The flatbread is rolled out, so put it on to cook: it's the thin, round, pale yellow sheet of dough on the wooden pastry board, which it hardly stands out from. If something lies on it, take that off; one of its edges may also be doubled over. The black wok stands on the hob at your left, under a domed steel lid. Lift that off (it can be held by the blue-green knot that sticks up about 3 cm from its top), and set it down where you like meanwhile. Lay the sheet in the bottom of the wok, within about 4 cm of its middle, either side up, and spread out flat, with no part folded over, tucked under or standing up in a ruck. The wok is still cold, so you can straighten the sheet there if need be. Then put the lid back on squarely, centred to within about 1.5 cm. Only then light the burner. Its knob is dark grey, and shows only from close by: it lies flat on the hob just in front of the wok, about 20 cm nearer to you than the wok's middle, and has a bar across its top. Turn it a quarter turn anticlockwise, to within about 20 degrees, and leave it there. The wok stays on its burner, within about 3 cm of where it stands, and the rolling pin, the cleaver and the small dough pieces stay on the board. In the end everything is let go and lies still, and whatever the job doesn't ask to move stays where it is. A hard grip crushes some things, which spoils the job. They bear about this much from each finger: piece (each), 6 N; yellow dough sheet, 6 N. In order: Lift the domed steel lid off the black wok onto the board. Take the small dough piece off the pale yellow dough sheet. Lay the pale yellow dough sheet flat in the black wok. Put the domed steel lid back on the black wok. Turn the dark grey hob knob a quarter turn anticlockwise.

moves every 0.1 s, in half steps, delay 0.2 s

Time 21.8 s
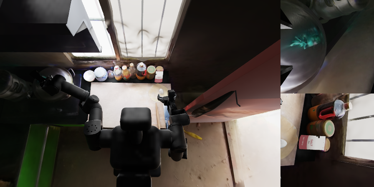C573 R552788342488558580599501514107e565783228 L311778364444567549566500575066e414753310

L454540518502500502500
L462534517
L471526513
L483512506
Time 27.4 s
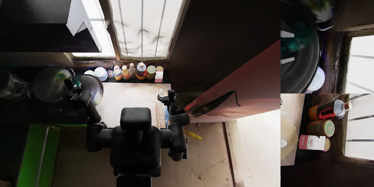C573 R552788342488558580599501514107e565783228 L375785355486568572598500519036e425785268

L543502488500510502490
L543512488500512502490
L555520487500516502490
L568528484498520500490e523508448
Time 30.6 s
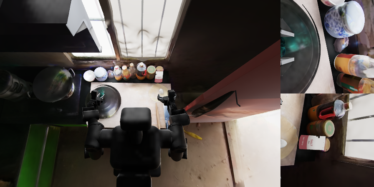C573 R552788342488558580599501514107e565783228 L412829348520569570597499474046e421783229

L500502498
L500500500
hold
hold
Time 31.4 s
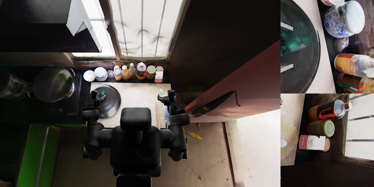C573 R552788342488558580599501514107e565783228 L412830347519569569596500473059e418782228

L493416471
L518424484
L549456497498500502500
L556476499e489500509
L559488512500502500500e491502515
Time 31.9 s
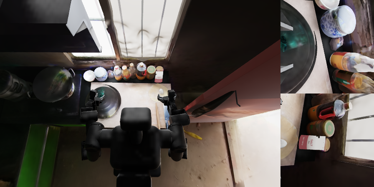C573 R552788342488558580599501514107e565783228 L414818344519570569596500474059e417781227

L561504512498504504500
L575508515
L575506517498502500500
L577508515496502500500
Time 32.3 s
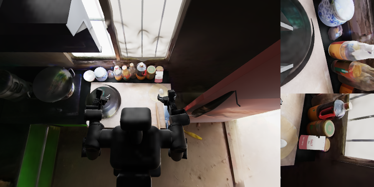C573 R552788342488558580599501514107e565783228 L427817345519572567596501473059e417782230

L577506519
L575508517498502500500
L575510515496502500500e521510536
L575508517496502500500e519510538
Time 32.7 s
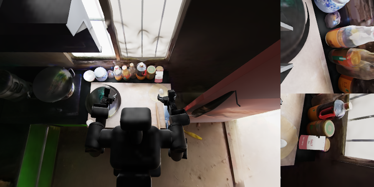C573 R552788342488558580599501514107e565783228 L441819348518574565596501472059e423785235

L573508519
L577508519498504498500
L575510515496504500500
L573508517
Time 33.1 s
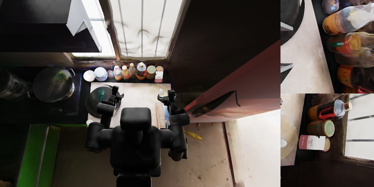C573 R552788342488558580599501514107e565783228 L456822350519575563596501471059e429787242

L577506517498502500500
L575508515496502500500e535502537
L575508517e531500539
L573508519496502500500
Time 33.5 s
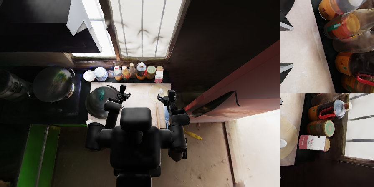C573 R552788342488558580599501514107e565783228 L470824353519577561595501469059e437788248

L575508517
L570506521498502502500
L571508519498502502500
L570506521498502500500
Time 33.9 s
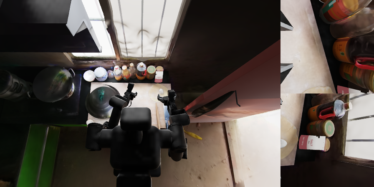C573 R552788342488558580599501514107e565783228 L485827355519579558595500468059e441788256

L571510519498502502500
L568512520498504502500
L571512519496504502500
L566520520498502502490
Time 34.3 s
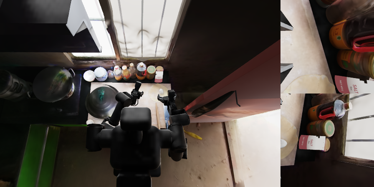C573 R552788342488558580599501514107e565783228 L500829358519581556594500467059e442786267

L564526520498502502490
L557528513498502502493
L535516513
L527516511500502502482
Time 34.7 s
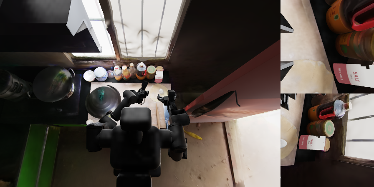C573 R552788342488558580599501514107e565783228 L513835360520583553594499466051e443783278

L527520509498502502482e502482538
L523518510500502502488
L515514511
L515512507
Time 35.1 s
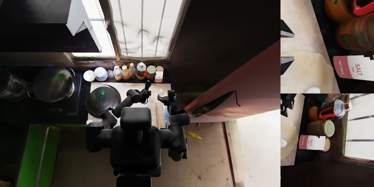C573 R552788342488558580599501514107e565783228 L519839361520583551594499465034e444779285

L516508505
L514506505
L512504505498500500500e500486524
L510504505e500486524
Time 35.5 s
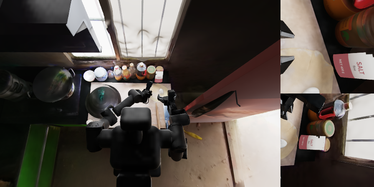C573 R552788342488558580599501514107e565783228 L522842362519583552594500465033e445777288

L503504510
L503506506
L508502505
L508498503
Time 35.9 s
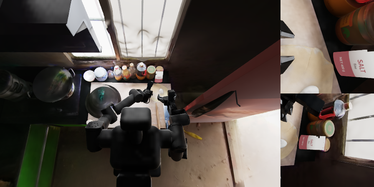C573 R552788342488558580599501514107e565783228 L523843363519584551594500465033e445776291

L504498504
L502498502
L502498502
L504496502
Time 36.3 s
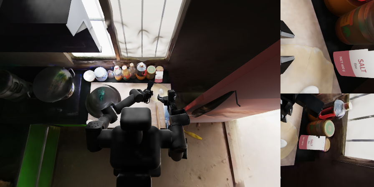C573 R552788342488558580599501514107e565783228 L524844363519584551594500465033e445775292

L504496502
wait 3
L502504502
L504506504498500502500
L505506507e503476532
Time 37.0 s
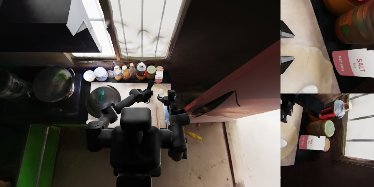C573 R552788342488558580599501514107e565783228 L524843363520584551594499465033e446774293

L503502512500500504500
L497506512
L501506510498500504500
L503504506
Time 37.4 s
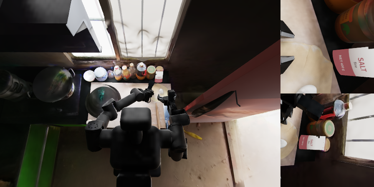C573 R552788342488558580599501514107e565783228 L525845364518585549594500465033e446771297

L497500514
L498506504
L498508500
L500508498
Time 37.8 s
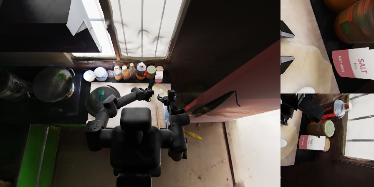C573 R552788342488558580599501514107e565783228 L526846365517586548594500466033e447767302

L500508500
L500508502
L500506502
L500500500500500500500
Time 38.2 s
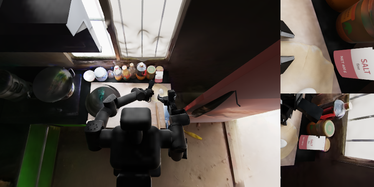C573 R552788342488558580599501514107e565783228 L526847365518586548594500466033e447766303

L500500500
hold
hold
hold
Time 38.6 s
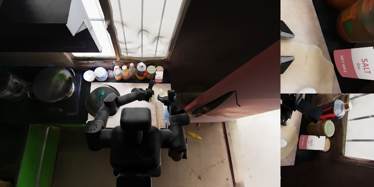C573 R552788342488558580599501514107e565783228 L526848365518586548594499466033e447765304

L500498500
L500498500500500500477
L500500500500502500477
L500500500500502500485
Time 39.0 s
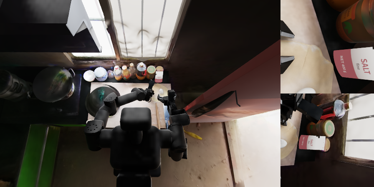C573 R552788342488558580599501514107e565783228 L526847365518586548594500466029e447764305

hold
hold
hold
hold
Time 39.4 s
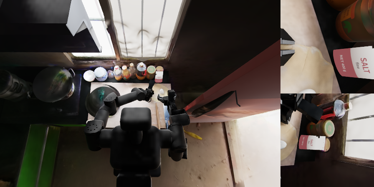C573 R552788342488558580599501514107e565783228 L527847365518586548594499465010e447764305

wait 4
L480494500500498500500
L462488500500496500500
L442492499500490500500
L432496496500486500500
L450500495498490498500
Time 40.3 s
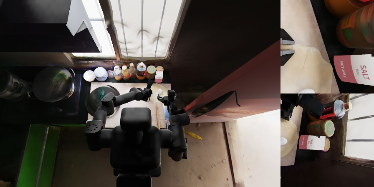C573 R552788342488558580599501514107e565783228 L521846365517586549594500467010e442765305

L451502491498488498500
L441498486500484498500
L449504487498486500500
L450504481498484500500
